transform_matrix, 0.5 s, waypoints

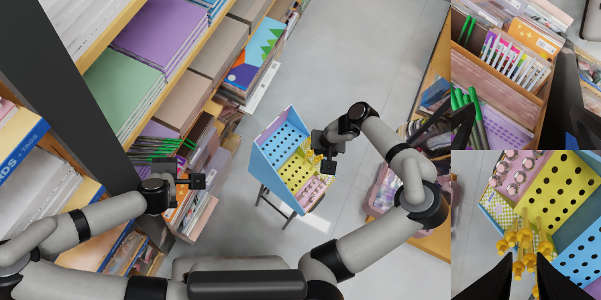R 434 -291 210, 1 1 -100, 15 99 1, 23. L 304 186 297, 29 2 -96, -96 0 -29, 89. Camera -43 41 1259, 42 -2 -91, -2 -100 1
right matrix: -0.988 0.155 0.007 0.434 0.155 0.988 0.005 -0.291 -0.006 0.006 -1.000 0.210; gripper: 0.023
left matrix: 0.008 -0.957 0.289 0.304 -1.000 -0.001 0.023 0.186 -0.021 -0.289 -0.957 0.297; gripper: 0.089

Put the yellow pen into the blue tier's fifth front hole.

right matrix: -0.988 0.153 0.010 0.436 0.153 0.988 0.000 -0.291 -0.010 0.001 -1.000 0.192; gripper: 0.022
